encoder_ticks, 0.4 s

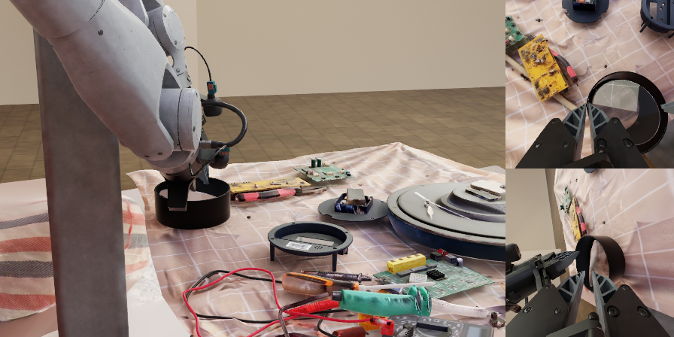R joints -103 -71 44 -64 72 20 16, 144 56 77, 20 78 -60, -15 -58 -80, 10. L joints 91 -49 -18 -86 -55 17 32, 176 153 47, 33 -10 -94, -40 -91 -5, 3. Camera 40 -1045 431, 17 94 -29, 98 -18 0
876,1236,2553,1315,2862,2273,2227,10,3078,1496,1842,1073,1422,2239,2411,3

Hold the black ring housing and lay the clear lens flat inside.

856,1352,2592,1110,2863,2357,2050,28,3080,1502,1840,1063,1420,2243,2417,24
